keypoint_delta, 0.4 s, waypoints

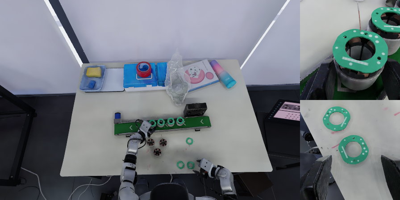R 239 1045 130, -63 69 34, 48 0 88, 53. L -3 1029 366, 58 42 70, 78 -2 -63, 44. Camera 1084, -1 89 46, 100 2 0

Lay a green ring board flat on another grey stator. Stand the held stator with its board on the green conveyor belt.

R501500499499500496504500504 L500500500494500505507500495
